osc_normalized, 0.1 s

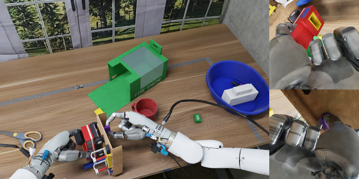R 421 48 148, -3 96 -27, -100 -4 -3, 5, tips -51 -154 229, -49 -167 230, -23 -143 136, -2 -144 133, 17 -151 126. L 403 122 99, -12 -67 -73, 95 14 -29, 46, tips -80 138 220, -88 205 222, -45 148 126, -24 150 123, -4 157 116. Camera 39 67 852, 59 -17 -79, -28 -96 0

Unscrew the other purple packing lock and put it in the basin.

[0.002, -0.003, -0.001, 0.000, 0.000, 0.000, 1.00, 0.000, 0.000, 0.000, 0.000, 0.000, 0.000, 0.000, 0.000, 0.000, 0.000, 0.000, 0.000, 0.000, 0.000, 0.000, 0.000, 0.000, 0.000, 0.000, 0.000, 0.000, 0.90, 0.000, 0.000, 0.000, 0.000, 0.000, 0.000, 0.000, 0.000, 0.000, 0.000, 0.000, 0.000, 0.000, 0.000, 0.000]
